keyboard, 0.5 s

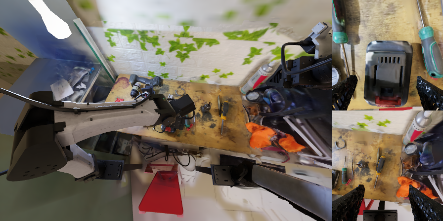R 351 265 226, 2 90 43, 100 1 -7, 71. L 5 508 202, 7 95 31, 96 2 -29, 93. Camera 561, -3 89 45, 100 3 0

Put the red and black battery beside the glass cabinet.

R> x1 L> f16
